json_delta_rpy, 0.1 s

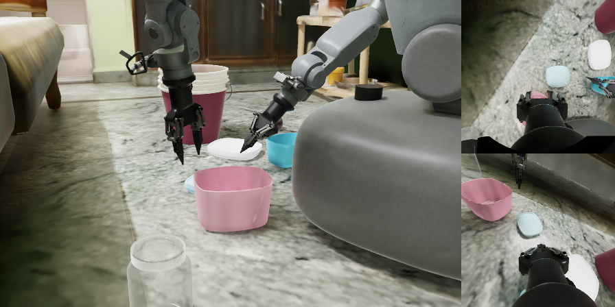R 442 52 71, 33 58 -74, 94 -16 29, 0. L 371 308 136, 1 -16 -99, 13 -98 16, 55. Camera -342 909 448, 66 -68 -32, -72 -70 0

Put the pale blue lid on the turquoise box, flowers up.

{"right": {"position": {"x": -1.8, "y": 2.4, "z": -0.3}, "rotation": {"roll": -0.1, "pitch": -0.3, "yaw": 0.5}}, "left": {"position": {"x": 0.8, "y": -0.5, "z": -0.5}, "grip": 0.58}}
